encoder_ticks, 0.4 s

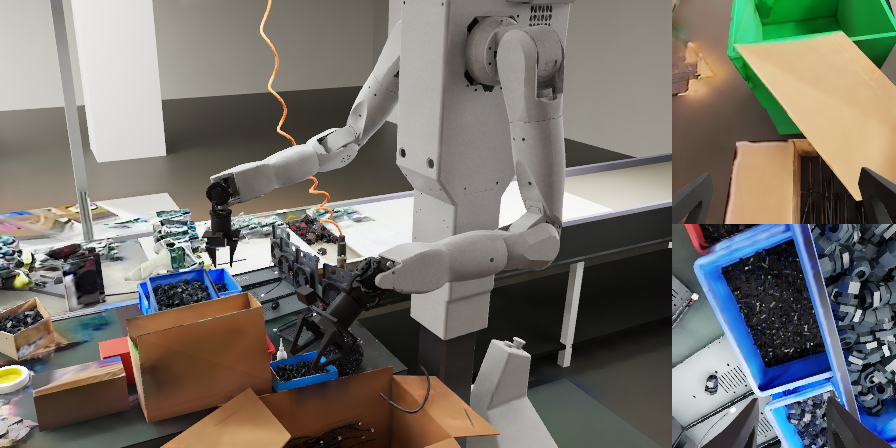R joints -12 -36 21 81 40 -36 77, 541 -353 211, 4 9 -100, 90 -44 0, 41. L joints -5 9 1 -97 1 40 -1, 601 303 275, 79 10 -61, 0 -99 -15, 89. Torso joints -30. Base. Head -20 60. Camera 1084 1305 958, -45 -82 -34, -88 48 0
1913,1636,2281,2972,2504,1643,2923,41,1988,2156,2054,946,2059,2502,2040,89,-30,0,0,2048,1824,2735

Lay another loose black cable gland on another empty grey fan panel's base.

1776,1686,2333,2826,2520,1714,2933,42,1988,2156,2054,946,2059,2502,2040,89,-30,0,0,2048,1824,2736
